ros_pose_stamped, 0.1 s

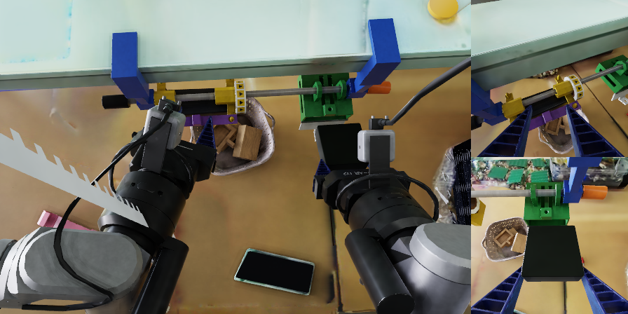R 390 -187 334, 68 4 -73, 5 -100 0, 77. L 452 69 391, 87 -26 -42, -30 -95 -4, 49. Camera 253 2 924, 24 0 -97, 0 -100 0
right_pose: {position: {x: 0.3899, y: -0.1871, z: 0.3341}, orientation: {x: -0.930, y: -0.023, z: -0.366, w: 0.011}}
right_gripper: {position: 0.0766}
left_pose: {position: {x: 0.4522, y: 0.0692, z: 0.3906}, orientation: {x: 0.830, y: -0.140, z: 0.535, w: 0.067}}
left_gripper: {position: 0.0492}

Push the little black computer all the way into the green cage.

right_pose: {position: {x: 0.3898, y: -0.1871, z: 0.3340}, orientation: {x: -0.930, y: -0.023, z: -0.366, w: 0.011}}
right_gripper: {position: 0.0356}
left_pose: {position: {x: 0.4521, y: 0.0598, z: 0.3902}, orientation: {x: 0.797, y: -0.194, z: 0.569, w: 0.059}}
left_gripper: {position: 0.0489}
